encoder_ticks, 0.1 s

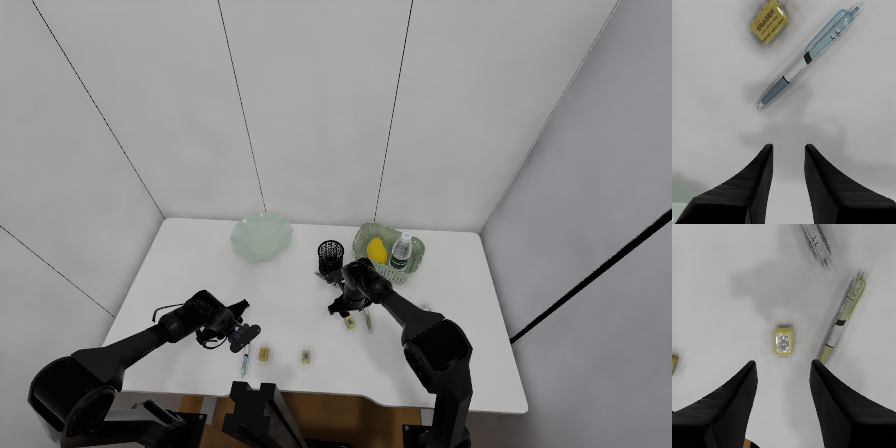R joints 32 109 -77 -1 60 3, 313 -106 89, 3 3 -100, 50 -87 -1, 42. L joints -26 80 -42 12 45 99, 241 219 94, 20 4 -98, -71 69 -12, 24. Camera -83 -67 965, 63 2 -78, 5 -100 2
2413,3293,1169,2039,2734,2079,42,1752,2954,1571,2188,2561,3175,24

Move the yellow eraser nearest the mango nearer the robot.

2422,3319,1150,2028,2748,2094,42,1872,2890,1561,2094,2590,3033,25
